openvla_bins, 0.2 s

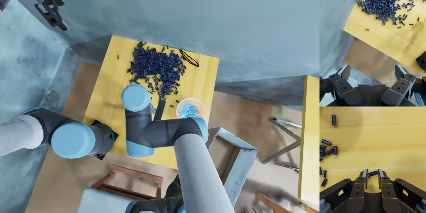R -62 34 676, 1 21 98, -28 94 -20, 18. L -293 -274 446, -1 19 98, 28 94 -18, 85. Camera 719, -1 -20 -98

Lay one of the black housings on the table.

136 146 134 128 134 164 0 128 128 128 128 128 128 255
